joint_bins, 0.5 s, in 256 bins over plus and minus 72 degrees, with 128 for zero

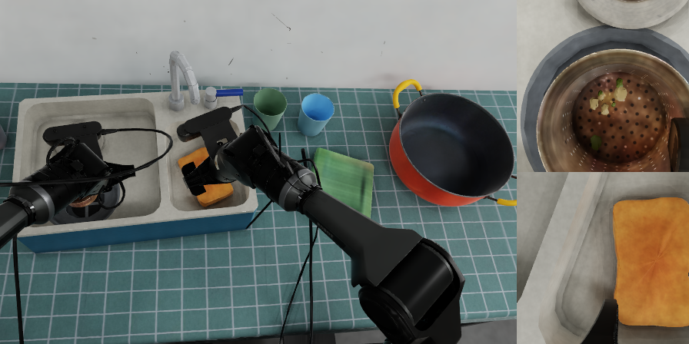R joints 39 103 -80 -7 47 15, 355 -41 161, 36 17 -92, 45 -90 1, 84. L joints -29 97 -65 23 47 -56, 355 179 109, 36 9 -93, 21 -98 -2, 7. Camera 7 -5 866, 43 -15 -89, -6 -99 13

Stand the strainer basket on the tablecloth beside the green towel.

119 110 146 126 121 128 215 125 121 123 121 134 153 0
